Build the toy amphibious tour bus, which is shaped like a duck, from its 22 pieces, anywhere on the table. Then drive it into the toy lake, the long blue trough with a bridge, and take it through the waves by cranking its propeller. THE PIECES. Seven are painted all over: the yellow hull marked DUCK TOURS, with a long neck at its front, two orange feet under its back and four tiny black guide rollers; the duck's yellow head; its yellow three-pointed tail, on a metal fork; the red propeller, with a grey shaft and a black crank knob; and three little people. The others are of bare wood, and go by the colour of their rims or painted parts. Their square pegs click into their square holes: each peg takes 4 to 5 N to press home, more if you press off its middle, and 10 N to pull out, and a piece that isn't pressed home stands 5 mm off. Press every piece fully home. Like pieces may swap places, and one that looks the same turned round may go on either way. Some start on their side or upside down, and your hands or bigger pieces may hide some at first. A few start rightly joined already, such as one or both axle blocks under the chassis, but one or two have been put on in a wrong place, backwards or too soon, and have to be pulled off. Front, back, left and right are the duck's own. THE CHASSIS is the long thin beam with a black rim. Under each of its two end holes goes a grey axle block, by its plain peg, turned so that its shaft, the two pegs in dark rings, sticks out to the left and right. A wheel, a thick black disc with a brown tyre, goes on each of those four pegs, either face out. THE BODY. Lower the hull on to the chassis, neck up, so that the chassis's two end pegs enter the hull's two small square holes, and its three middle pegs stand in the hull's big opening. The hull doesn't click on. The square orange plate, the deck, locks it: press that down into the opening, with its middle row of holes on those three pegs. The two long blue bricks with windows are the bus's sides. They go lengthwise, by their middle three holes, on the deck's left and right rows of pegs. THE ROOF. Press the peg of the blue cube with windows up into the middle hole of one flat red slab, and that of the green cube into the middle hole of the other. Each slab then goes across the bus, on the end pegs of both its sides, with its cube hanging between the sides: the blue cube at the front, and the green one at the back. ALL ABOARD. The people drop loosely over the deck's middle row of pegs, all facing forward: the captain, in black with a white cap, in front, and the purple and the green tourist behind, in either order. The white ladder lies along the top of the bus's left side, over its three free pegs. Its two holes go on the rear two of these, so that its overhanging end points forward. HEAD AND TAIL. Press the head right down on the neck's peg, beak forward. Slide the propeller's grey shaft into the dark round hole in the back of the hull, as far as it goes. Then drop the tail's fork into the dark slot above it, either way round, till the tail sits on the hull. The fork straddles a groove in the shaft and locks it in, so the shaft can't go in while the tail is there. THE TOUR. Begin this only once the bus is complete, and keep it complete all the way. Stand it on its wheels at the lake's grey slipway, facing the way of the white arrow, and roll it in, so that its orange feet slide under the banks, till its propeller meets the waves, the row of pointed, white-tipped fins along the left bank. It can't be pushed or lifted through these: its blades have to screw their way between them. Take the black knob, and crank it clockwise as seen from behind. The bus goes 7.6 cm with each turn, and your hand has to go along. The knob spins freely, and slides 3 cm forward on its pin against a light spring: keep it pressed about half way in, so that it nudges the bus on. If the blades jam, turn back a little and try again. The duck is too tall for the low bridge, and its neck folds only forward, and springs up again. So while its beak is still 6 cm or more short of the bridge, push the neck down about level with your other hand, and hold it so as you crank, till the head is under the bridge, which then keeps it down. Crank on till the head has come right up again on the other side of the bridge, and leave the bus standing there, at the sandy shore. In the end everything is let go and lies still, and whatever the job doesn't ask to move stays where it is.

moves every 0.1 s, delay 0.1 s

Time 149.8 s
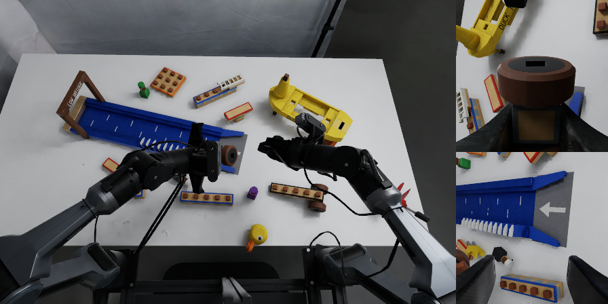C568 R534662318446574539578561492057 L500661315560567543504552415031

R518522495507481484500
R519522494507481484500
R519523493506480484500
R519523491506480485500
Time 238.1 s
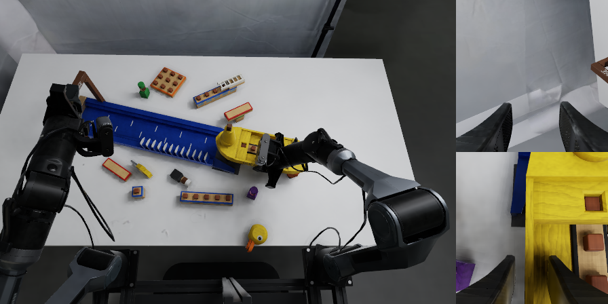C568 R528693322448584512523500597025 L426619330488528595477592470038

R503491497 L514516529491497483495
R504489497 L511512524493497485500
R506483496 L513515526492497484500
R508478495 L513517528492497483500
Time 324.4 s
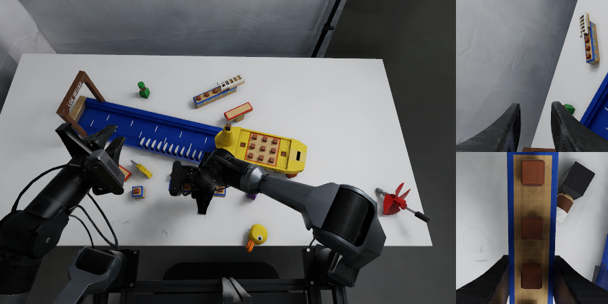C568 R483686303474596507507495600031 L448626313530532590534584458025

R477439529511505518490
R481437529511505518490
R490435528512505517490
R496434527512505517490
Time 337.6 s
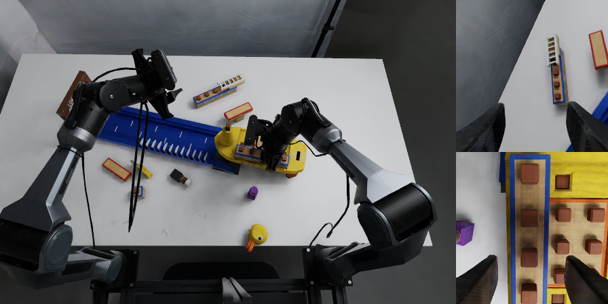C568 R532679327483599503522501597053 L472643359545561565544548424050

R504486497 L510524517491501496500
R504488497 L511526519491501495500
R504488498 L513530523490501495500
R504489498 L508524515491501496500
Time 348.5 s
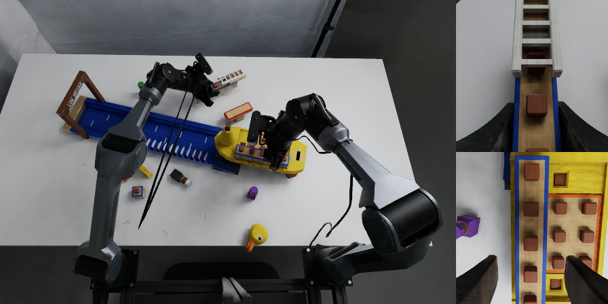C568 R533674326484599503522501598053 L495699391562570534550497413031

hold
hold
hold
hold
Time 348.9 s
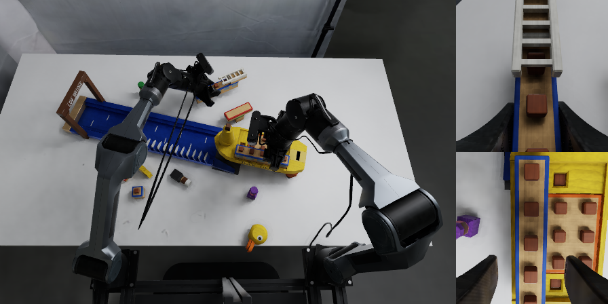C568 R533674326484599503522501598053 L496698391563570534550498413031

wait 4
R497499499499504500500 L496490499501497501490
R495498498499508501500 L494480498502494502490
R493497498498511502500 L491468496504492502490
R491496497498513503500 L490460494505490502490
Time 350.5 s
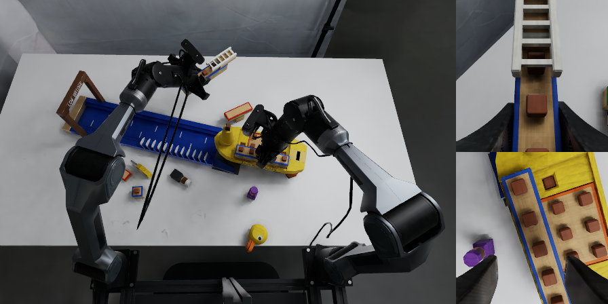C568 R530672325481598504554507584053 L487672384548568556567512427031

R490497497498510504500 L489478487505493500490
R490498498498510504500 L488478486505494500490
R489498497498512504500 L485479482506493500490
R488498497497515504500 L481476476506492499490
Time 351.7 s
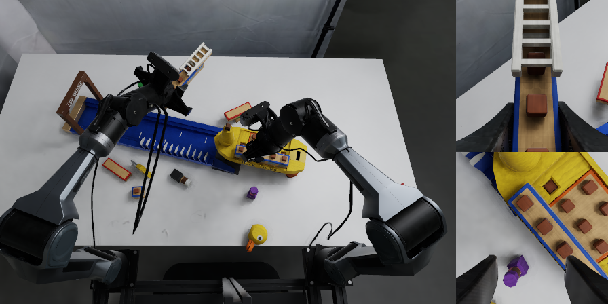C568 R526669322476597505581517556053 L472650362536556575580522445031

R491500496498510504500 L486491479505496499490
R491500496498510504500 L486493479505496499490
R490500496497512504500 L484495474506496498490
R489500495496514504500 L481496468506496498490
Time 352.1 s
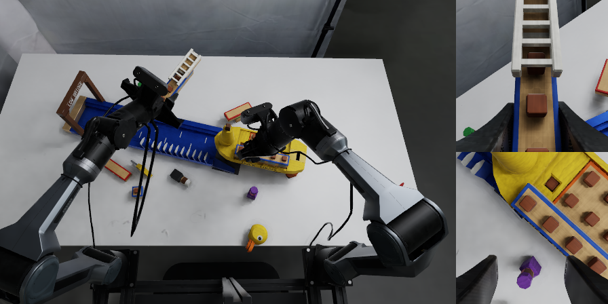C568 R525669321475597505586520546053 L468647353533552579583524449031

R491500497497510503500 L487496479505497498490
R491500496497510504500 L487499478505497498490
R491500496497511504500 L485502474505497498490
R489500495496514504500 L482505467506497498490
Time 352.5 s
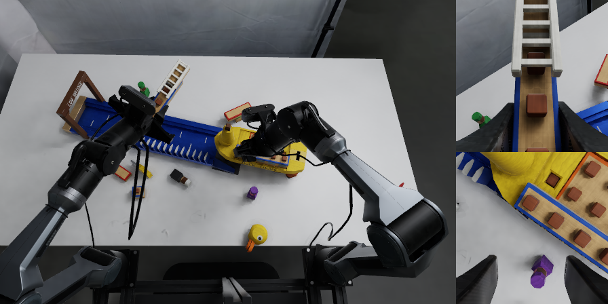C568 R523669320474596504592524532053 L462647342531546583585525454031

R491501496497510503500 L488503478504498498490
R491501495497510503500 L489506478504498498490
R491501495496511504500 L487510475504498498490
R490501494495514504500 L484514469505498498490
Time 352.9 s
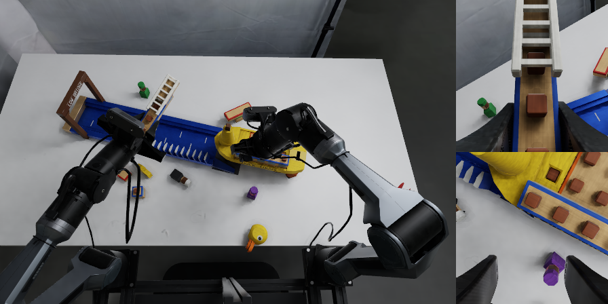C568 R522669318472596504595526519053 L457648332529542586587525458031

R492501495497510503500 L489510480504498499490
R492502495497510503500 L489512481503498499490
R492502495496511503500 L488516479503498499490
R491502494495513504500 L486522473503498499490
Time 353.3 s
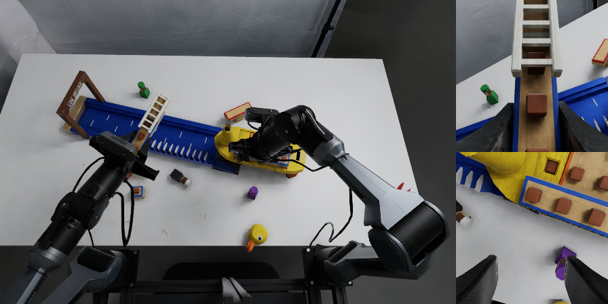C568 R521669317471596503596529505053 L452653323528539588588526460031

R492502495496510503500 L490517482
R492502495496510503500 L491519484
R492502494496511503500 L490522483502498499490
R491503493495513503500 L488528478
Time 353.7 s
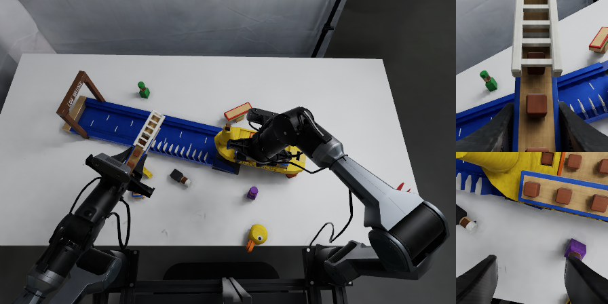C568 R519669315470595502595530491053 L449660315528537589589526461031

R492502494496510503500 L491521485
R492503494495512503500 L491522485501498499490
R492504492494515503500 L490523483503498499490
R492504493494513503500 L491522486502498499490
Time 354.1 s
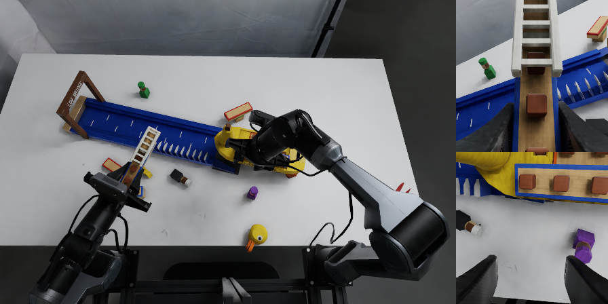C568 R518669313469595501592530477053 L446668308527534590589526463031

R492504491493515503500 L492508490506498500490
R491504490492517503500 L493493494510498499490
R491506489490521503500 L499496498507501503490
R491506488490522502500 L505505501501504507490
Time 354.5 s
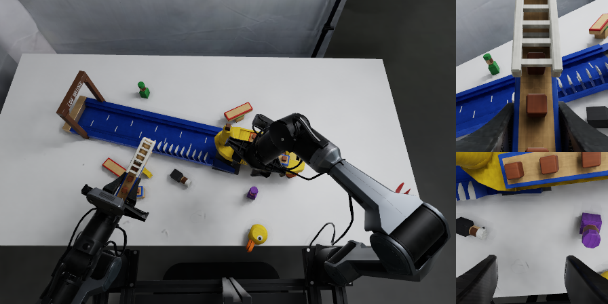C568 R517670310468595499586529458053 L443671304526529592590527466031

R491507488490522502500 L513520502494508510490
R492507487489522502500 L520531503488511511490
R492507487489522502500 L525537499485514510490
R493508487489521501500 L528538496485515509490
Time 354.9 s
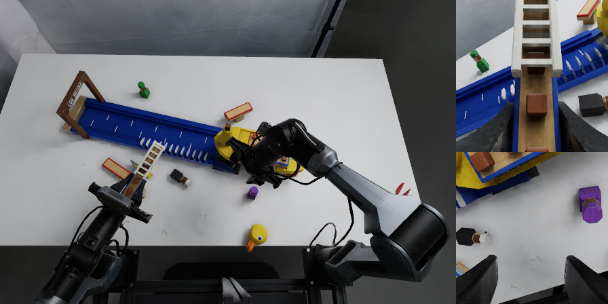C568 R515672306467595497573523435053 L447677304531538587584532457031

R494506491493515501500 L520526497489511506490
R494506491493515501500 L521525493489512505490
R494507489492516501500 L524528489488514504490
R495506491493513501500 L519521492490511502490
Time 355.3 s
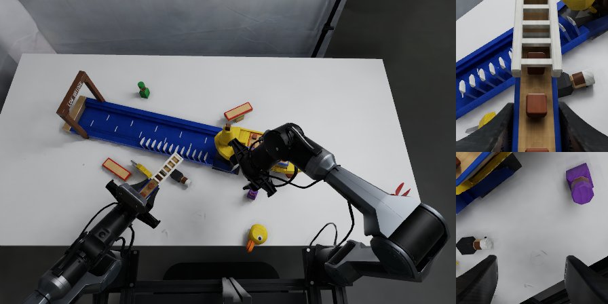C568 R514674303467594494559516421053 L454687301539552576575531441031

R495507490492515501500 L523518491490513501490
R495507489491517500500 L529518489487515500490
R495508487491518500500 L540514490486519499490
R495508487491518500500 L546507492487521497490
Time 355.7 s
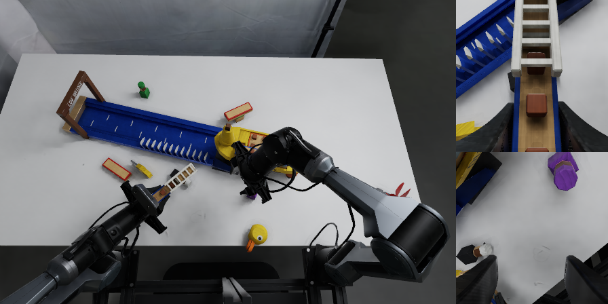C568 R514675300467594492544508411053 L462694298547561564565525428031

R495506491494512500500 L536502495490515497490
R496504493495509500500 L535503493490515497490
R496504494496507500500 L536506491489515498490
R497504495497506500500 L530505493491512498490
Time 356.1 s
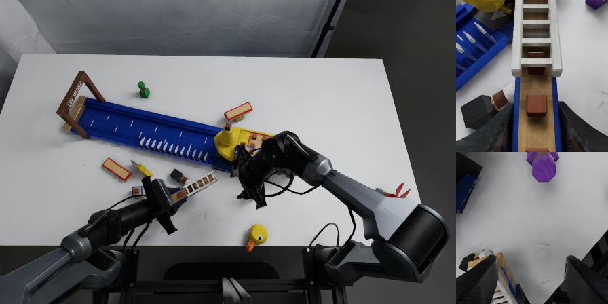C568 R513676298467594491531502405053 L474695296559566546550514415031

R497504495498504501500 L528507491491512499490
R497503496 L524509491491511499490
R497502497 L523509490491510499490
R497502497 L517507492492508499490
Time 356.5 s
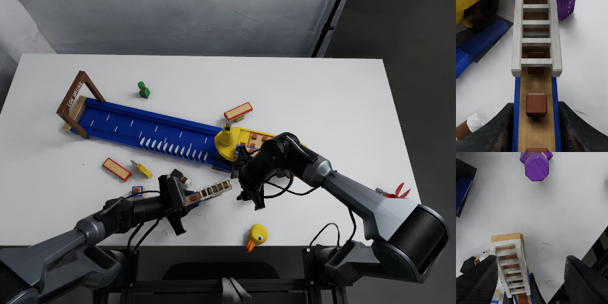C568 R513677297467594491528500404053 L483696294566568532539506408031

R497502497 L513509494494506500490
R497502497 L510511496495504500490
R497502497 L508512497496503501490
R497502497 L507511498497503500490
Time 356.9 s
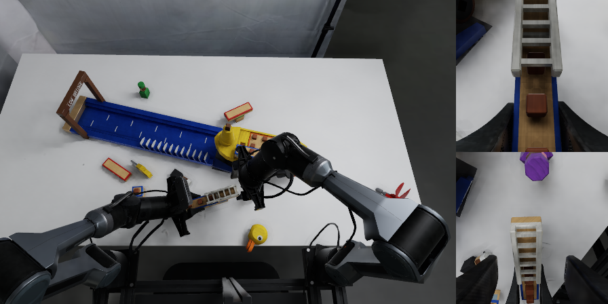C568 R513677297467594491528500404053 L486698291568569524533500405031

R498502498 L506508499497502500490
L504508500
L503509501
L502510501
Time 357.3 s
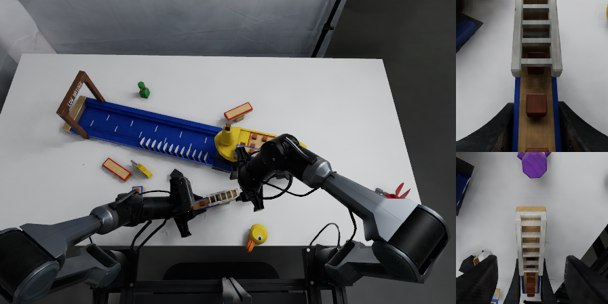C568 R512677297466594490527500404053 L487700291569569521530498405031

L502508501
L501506500
L500506499
L500505499
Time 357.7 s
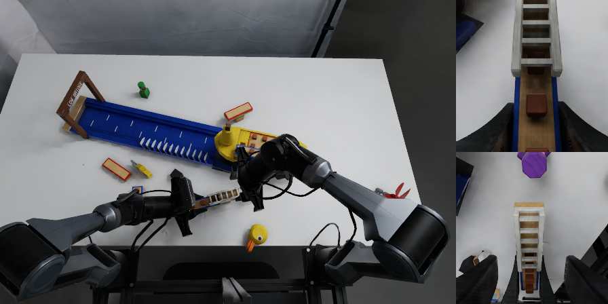C568 R512677297466594490527500404053 L488701291569569521530499405031

L500505498
L500505499
L500505499
L500505499
L500505499
L500505498
L500504499
L500502500
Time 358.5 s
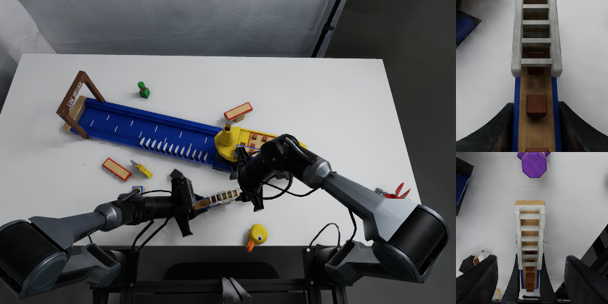C568 R512677297466594490527500404053 L488702291569569520530498405031

hold
hold
hold
hold
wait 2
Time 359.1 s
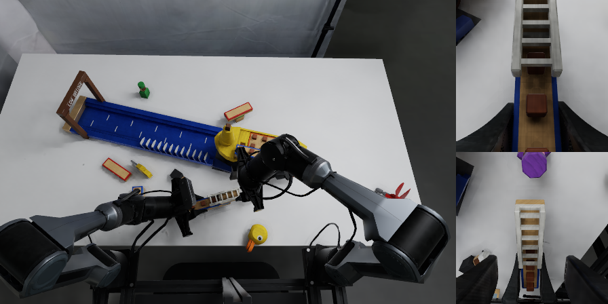C568 R512677297466594490527500404053 L488703291569570520530497405031

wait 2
L500502500
L500504500
L500507500
L500508499
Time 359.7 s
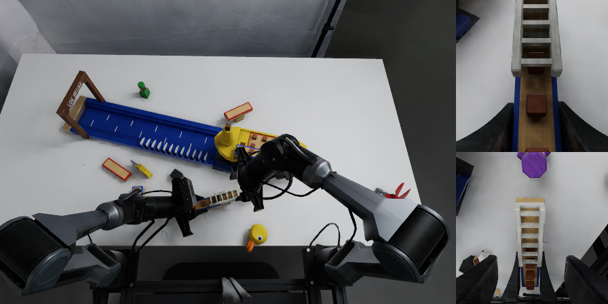C568 R512677297466594490527500404053 L488703291569570520530497405031

L500509498
L499508498
L500507497
L500504497
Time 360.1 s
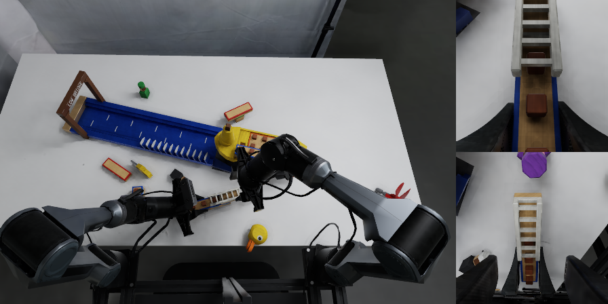C568 R512677297466594490527500404053 L488706292569570520531497405031

L500503496
L499502496
L499502496
L499501496
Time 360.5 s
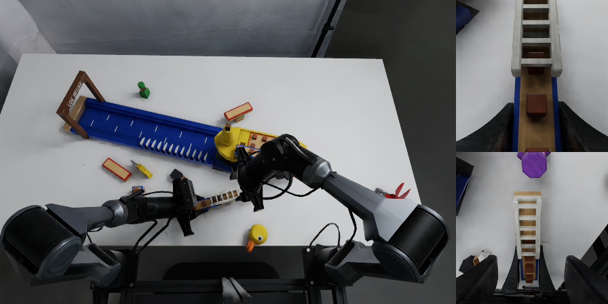C568 R512677297466594490527500404053 L488706292569569520531497405031

L499501496
L499501497
L499501497
L499501497
L499501497
L499501497
L499501497
L500501497
L500501497
L500500498
hold
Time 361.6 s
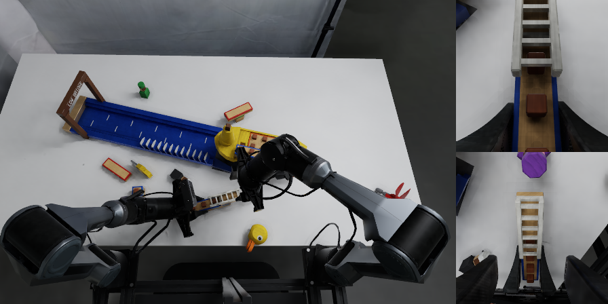C568 R512677297466594490527500404053 L488707291569570520531497405031

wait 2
R498505500
R496510500499499500500
R494515500
R493518500
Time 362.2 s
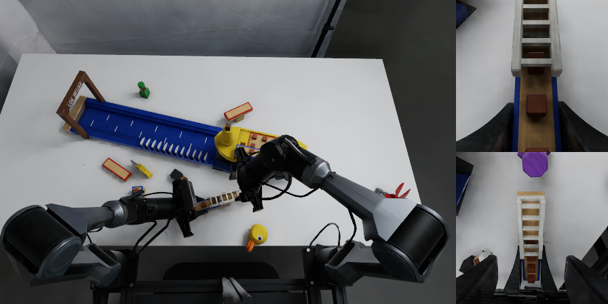C568 R512678297466593490527500404053 L488707291569570520531497405031

R494517500
R495515500
R496513500
R497510500
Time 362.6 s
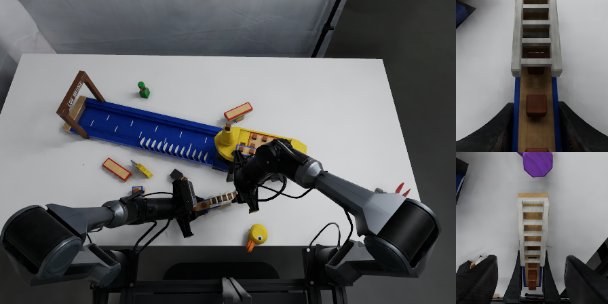C568 R510683297465593490527500404053 L488707291569570520530497405031

R498510500
R498511499
R498511499
R498508499
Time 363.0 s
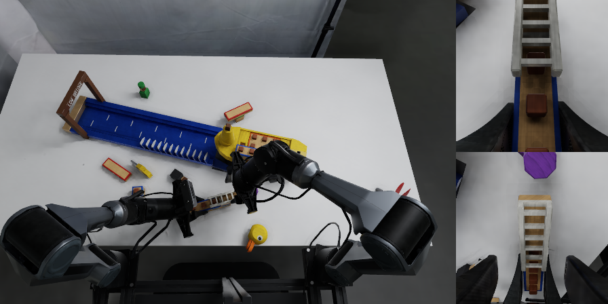C568 R509685297465593490527500404053 L488707291569570520530497405031

R499506500
R500504499
R500504499
R500504499
R500504500
R500504500
R500503499
R500503500
R500503500
R500503500
R500503500
R500503499
R500503500
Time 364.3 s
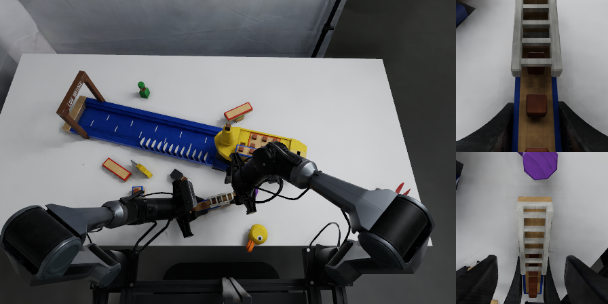C568 R509686296466593490527499404053 L488707291569570520530497405031

hold
hold
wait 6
R498504499
R496509499
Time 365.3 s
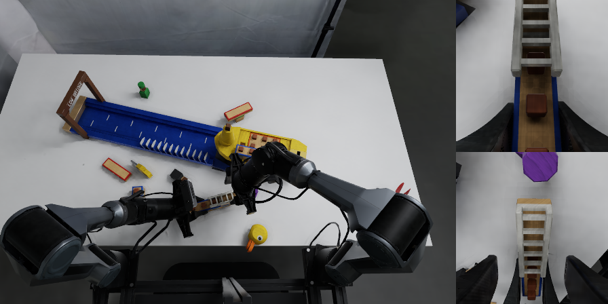C568 R509687296466593489528499404053 L488707291569570520530497405031

R494516497
R492521496
R492522495
R493521496
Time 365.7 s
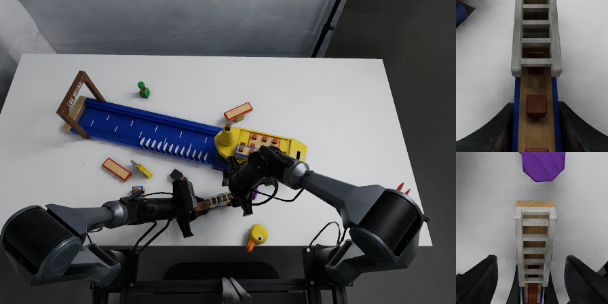C568 R507692296466593489528499404053 L488707291569570520530497405031

R494517497
R496513498
R497509498
R498507498
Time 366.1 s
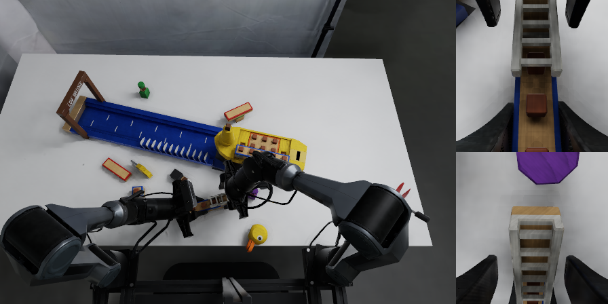C568 R505697295466593490527499404053 L488707291569570520530497405031

R499504498
R500502498
R501501498
R501501498
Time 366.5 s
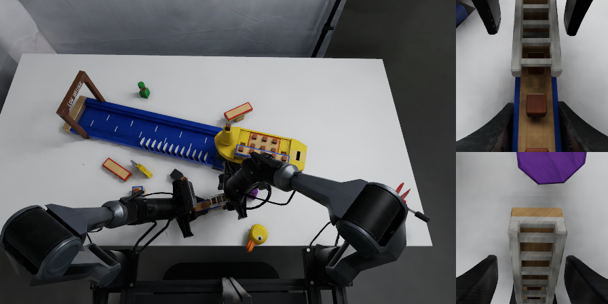C568 R504698295466593490527499404053 L488707291569570520530497405031

R501501498
R501501498
R501501498499500500460
R501501498499500500460
R501501499499500500461
R501500500500500500470
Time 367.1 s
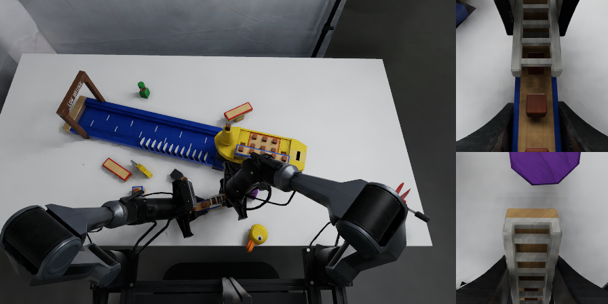C568 R504699295466593489528499404030 L488707291569570520531497405031

R500500500500500500470
R500500500500500500470
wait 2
R499497501 L495507499500500503490
R497494503501501502490 L490513497499500506490
R495491504501502503490 L485518495498500509490
R493489505502502504490 L480524493497500512490
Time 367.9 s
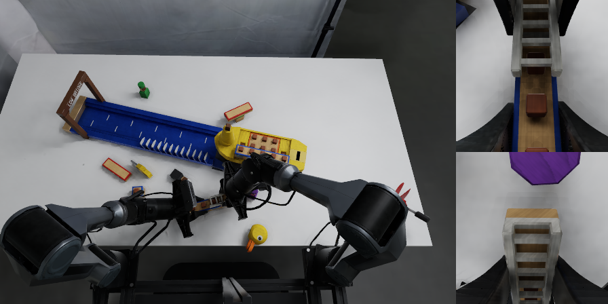C568 R504699294466593489528499404030 L488707291569570520530497405031

R492486505502502505490 L476528492496500514490
R490483506503502506490 L473531491496500516490
R489480508503503507490 L474530491496499515490
R487477509504503508490 L474529492496499515490
R487478509504503507490 L475529492496499515490
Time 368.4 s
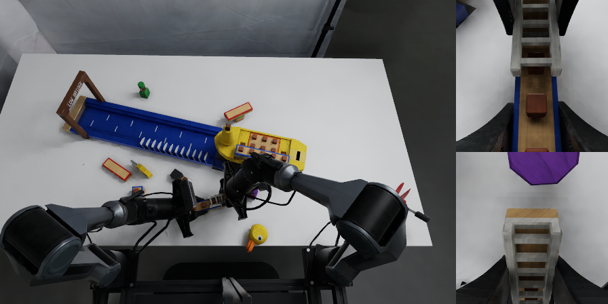C568 R504699294465593489527499404031 L488707291569570520530498405031

R488478509504503507490 L476528492496500515490
R487478507504503507490 L475529493496499515490
R487478506504502507490 L475529493496499515490
R488478509504503507490 L475529492496499515490
R488478513504502507490 L475529492496499515490
R486477511504502507490 L475529492496499515490
R484477508504502507490 L475529492496499515490
R487477508504502507490 L475529492496499515490
R490478510504503507490 L475529492496500515490
R491478510504503507490 L475529492496500515490
R489478509504502507490 L475528492496499515490
R486478508504502507490 L475529492496499515490
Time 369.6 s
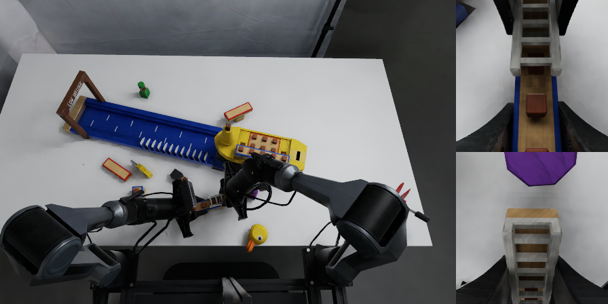C568 R504699294465593489527499404031 L488707291569570520530498405031

R487478508504502507490 L475529492496499515490
R487478509504502507490 L475529492496499515490
R487478509504502507490 L475529492496499515490
R487478509504502507490 L475529492496499515490
R487478509504502507490 L475529492496499515490
R487478509504502507490 L475529492496499515490
R487478509504502507490 L475529492496499515490
R488479509504502506490 L475529492496499515490
R488480508504502506490 L475529492496499515490
R489482508504502505490 L475529492495499515490
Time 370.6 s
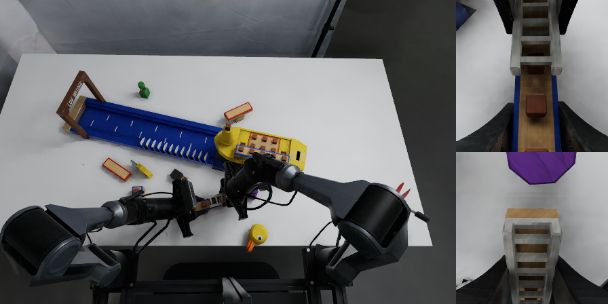C568 R504698294464593489527499404031 L488706291569570520530498405031

R489483508504502505490 L475529492495499515490
R489483508504502505490 L475529492495499515490
R488483508503502505490 L475529491495499515490
R487481508504502506490 L473530491495499516490
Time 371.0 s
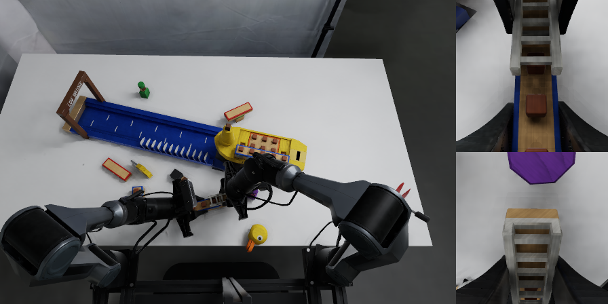C568 R504698295464593489527499404031 L488706291569570520529499404031

R486479509504502507490 L472531491495499516490
R486479509504502507490 L472531491495499516490
R486479509504502507490 L472531491496499516490
R486480507504502507490 L473530492496498516490
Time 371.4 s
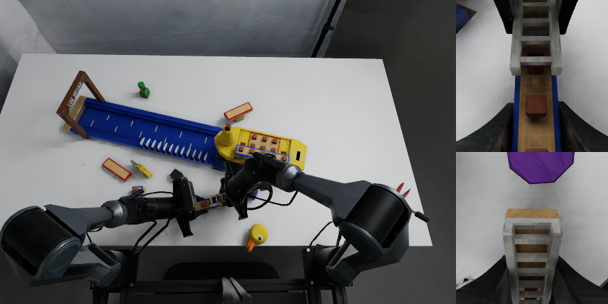C568 R504698295464593489526499404031 L488706291569570520529499404031

R486480506504502507490 L473530492496498516490
R487480509504502506490 L473531491495499516490
R487481513504502506490 L473531491495499516490
R485481510504502506490 L473531491495498516490
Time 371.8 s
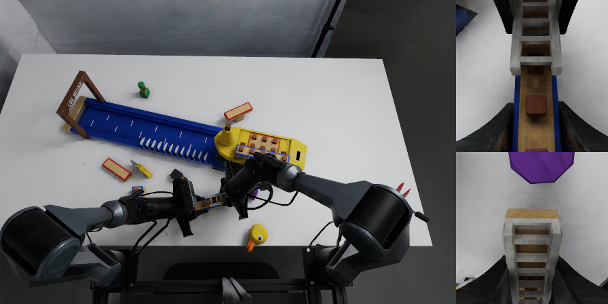C568 R504697295464593490526499404031 L488706291569569520529499404031

R482481508504502507490 L473530492495498516490
R485482508504502506490 L473530491495498516490
R489482509504502506490 L472531491495498516490
R489482509504502506490 L472531491495499516490
R487482508504502506490 L472531491495499516490
R485482508504502506490 L473531491495498516490
R485482508504502506490 L473531491495499516490
R485482508504502506490 L473531491495499516490
R486482508504502506490 L473531491495498516490
R486482508504502506490 L473531491495499516490
R485482508504502506490 L473531491495499516490
R485482508504502506490 L473531491495498516490
R485482508504502506490 L473531491495499516490
R486482508504502506490 L472531491495499516490
R485480508504502507490 L472531491495498516490
R484479508504502507490 L471532490495498517490
R485479508504502507490 L471532490495499517490
R485480508504502507490 L471533490495498517490
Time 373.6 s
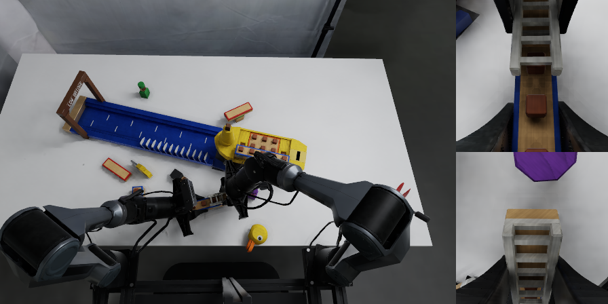C568 R504697295464593490526500404031 L488706292569569521529499404031

R485481506504502507490 L471533490495498517490
R485482505504502507490 L471533490495498517490
R486482508504502507490 L471533489494499517490
R486483512504502506490 L471533489494499517490
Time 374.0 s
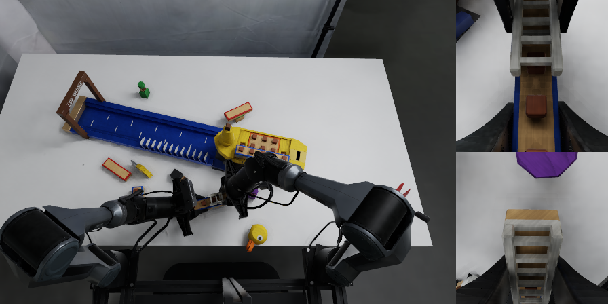C568 R504696295463593490526500404031 L488706292569569521529500404031

R485483509503502506490 L471533489494498517490
R483483507503502506490 L471533489494499517490
R486484508504502506490 L471534489494499517490
R489485508504503506490 L471534489494499517490
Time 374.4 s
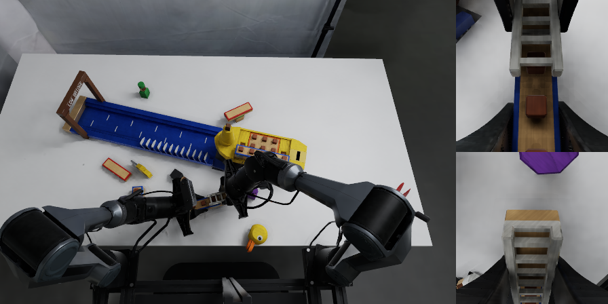C568 R504696295463592490526500404031 L488705292569569521530500405031

R490485508504503506490 L471534489495499517490
R488485508504502506490 L471534489494499517490
R486485507504502506490 L471534488494499517490
R486486507503502506490 L471534488494498517490
R486486507503502506490 L471534488494499517490
R486486507503502506490 L471534488494499517490
R486486507503503506490 L471534488494499517490
R486486507503503506490 L471534488494499517490
R486486507503502506490 L471534488494499517490
R486486507503502506490 L471534488494498517490
R486486507503502506490 L471534488494499517490
R486484507504503506490 L470535488494499518490
R485483508504503507490 L469536487494499519490
R485483508504503507490 L469536488494498518490
R485483508504502507490 L469536488494499518490
R485484506504502507490 L469536488494499518490
R485484504504503507490 L469536487494499518490
R486484508504503507490 L469536488494499518490
R486484512503503506490 L469536488494499518490
